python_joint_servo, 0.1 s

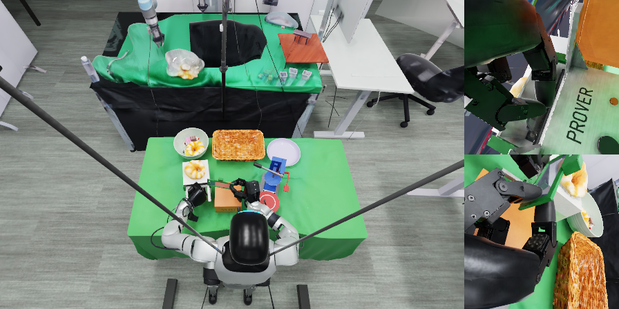R joints -32 -20 48 4 58 13 -41, 328 62 187, 16 99 3, 96 -15 -23, 1, tips -2 84 120, 4 93 121, -40 49 63. L joints -24 53 -56 29 91 27 46, 348 241 102, 82 37 -43, -34 93 16, 0, tips -11 -85 118, -8 -93 118, -51 -47 58. Camera -164 47 1265, 53 1 -85, 3 -100 1
right.servo_j([-0.566, -0.352, 0.845, 0.065, 1.021, 0.225, -0.723])
right.gripper.move(0.001)
right.move_thumb(-0.002, 0.084, 0.120)
right.move_index(0.004, 0.093, 0.121)
right.move_middle(-0.040, 0.049, 0.063)
left.servo_j([-0.414, 0.932, -0.986, 0.513, 1.597, 0.467, 0.809])
left.gripper.move(0.000)
left.move_thumb(-0.011, -0.085, 0.118)
left.move_index(-0.008, -0.093, 0.118)
left.move_middle(-0.051, -0.047, 0.058)

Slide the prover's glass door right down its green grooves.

right.gripper.move(0.000)
left.servo_j([-0.338, 1.056, -0.969, 0.313, 1.550, 0.460, 0.823])
left.gripper.move(0.013)
